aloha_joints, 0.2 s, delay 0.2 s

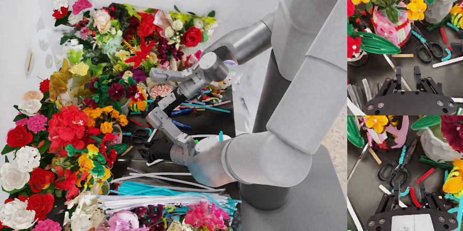R joints -13 3 -23 -76 0 10 -5, 391 -55 51, 76 27 -60, 33 -94 0, 30. L joints -34 33 107 -71 -60 -25 21, 395 76 61, 72 -49 -49, -57 -82 0, 20. Camera 284 760 903, 3 -70 -72, -100 -5 1
[-0.600, 0.577, 1.859, -1.239, -1.045, -0.437, 0.374, 0.29, -0.221, 0.049, -0.407, -1.319, 0.003, 0.170, -0.086, 0.43]

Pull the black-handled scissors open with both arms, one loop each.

[-0.604, 0.555, 1.858, -1.214, -1.048, -0.432, 0.355, 0.30, -0.205, 0.036, -0.402, -1.288, -0.004, 0.159, -0.082, 0.31]
